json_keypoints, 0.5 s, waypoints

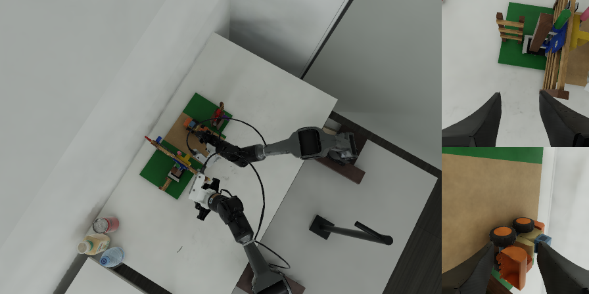R 489 -70 61, 76 -9 -65, 65 -5 76, 44. L 374 132 181, 50 6 -87, 13 -99 1, 39. Camera 291 131 1440, 8 -14 -99, -86 -50 0
{"right": {"points": [398.0, -58.5, 139.2, 468.0, -67.9, 37.1, 509.3, -71.1, 85.5]}, "left": {"points": [313.9, 125.0, 285.2, 377.2, 102.7, 181.5, 369.8, 161.2, 181.1]}}

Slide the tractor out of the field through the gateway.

{"right": {"points": [398.4, -58.3, 134.4, 468.2, -67.8, 32.1, 509.6, -70.8, 80.6]}, "left": {"points": [313.9, 125.1, 285.5, 377.3, 102.4, 181.7, 369.8, 161.7, 181.4]}}
